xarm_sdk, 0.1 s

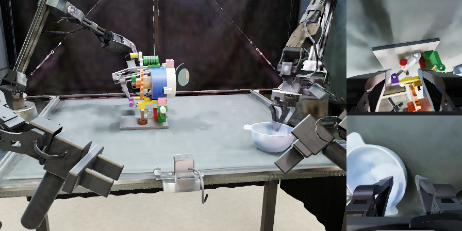R -148 -309 53, -16 16 -97, 70 -68 -23, 37. L 149 95 78, -71 -13 -70, -1 -98 18, 44. Camera -1022 106 369, 95 -11 -30, -12 -99 0
right.set_servo_cartesian([-147.5, -309.1, 52.6, -167.0, -0.4, 45.7])
right.set_gripper_position(520)
left.set_servo_cartesian([149.0, 95.1, 77.9, 165.3, 44.0, -10.6])
left.set_gripper_position(618)

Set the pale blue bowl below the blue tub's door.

right.set_servo_cartesian([-145.3, -313.2, 47.9, -168.3, -0.4, 45.8])
right.set_gripper_position(526)
left.set_servo_cartesian([149.0, 95.0, 77.7, 165.4, 44.1, -10.6])
left.set_gripper_position(619)
